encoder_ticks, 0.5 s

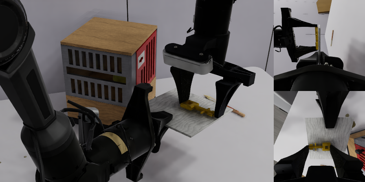R joints 15 101 -70 8 65 -110, 301 -194 132, -9 11 -99, 86 52 -2, 65. L joints -57 127 -49 -1 -67 -87, 289 -119 126, 56 -82 -13, -7 11 -99, 4. Camera -233 103 509, 82 -27 -50, -32 -95 0
2221,3192,1247,2133,2792,796,65,1400,3488,1493,2041,1281,1053,4

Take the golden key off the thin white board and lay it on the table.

2215,3174,1244,2134,2798,790,60,1401,3491,1495,2038,1277,1054,0
